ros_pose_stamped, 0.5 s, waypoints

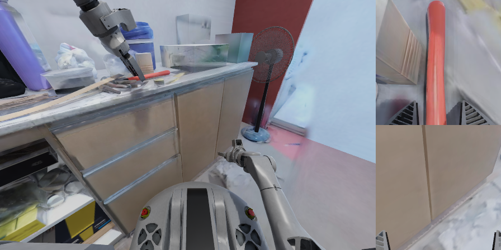R 500 -225 394, 77 1 -64, 0 -100 -1, 119. L 455 250 914, 46 -19 -87, -66 -73 -19, 49. Base. Camera -124 26 1034, 84 2 -55, 1 -100 -2
right_pose: {position: {x: 0.5003, y: -0.2252, z: 0.3937}, orientation: {x: -0.907, y: 0.002, z: -0.422, w: 0.006}}
right_gripper: {position: 0.1185}
left_pose: {position: {x: 0.4550, y: 0.2497, z: 0.9143}, orientation: {x: -0.894, y: 0.367, z: -0.257, w: 0.001}}
left_gripper: {position: 0.0491}
base: {forward: 0.0000, left: 0.0000, turn_left: 0.000}

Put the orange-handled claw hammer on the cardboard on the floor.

left_pose: {position: {x: 0.4546, y: 0.2512, z: 0.9123}, orientation: {x: -0.895, y: 0.366, z: -0.256, w: 0.001}}
left_gripper: {position: 0.0000}
base: {forward: -0.0002, left: 0.0000, turn_left: 0.000}
